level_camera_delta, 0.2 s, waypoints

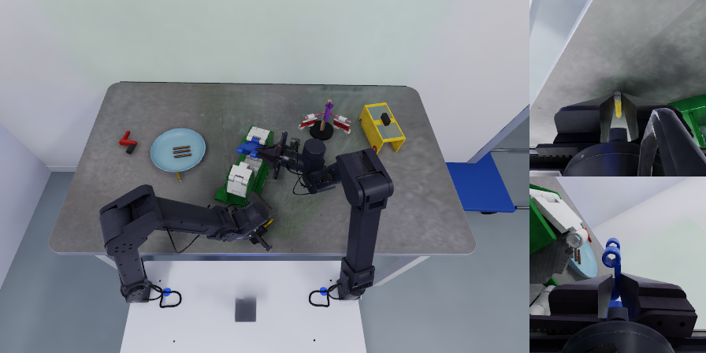R -7 772 569, -94 1 33, 15 -89 43, 6. L 5 916 356, 39 86 33, -64 0 77, 7. Camera 928, 2 85 52, 100 -2 0

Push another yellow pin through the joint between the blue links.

R500500500500500500494 L497486499500500501493
